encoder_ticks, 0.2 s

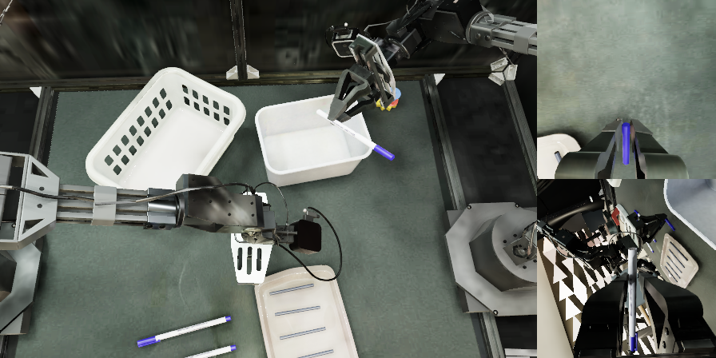R joints -65 13 21 65 90 -18, 205 -156 208, -60 73 -33, -5 -45 -89, 8. L joints 3 34 -8 3 65 7, 39 -4 29, 2 0 -100, 100 -7 2, 6. Camera -154 -27 796, 40 -2 -92, -5 -100 1
1312,2193,2287,2789,3069,1842,8,2077,2436,1961,2082,2784,2124,6

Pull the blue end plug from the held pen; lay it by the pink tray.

1311,2193,2297,2793,3073,2155,0,2080,2444,1975,2070,2771,2128,0
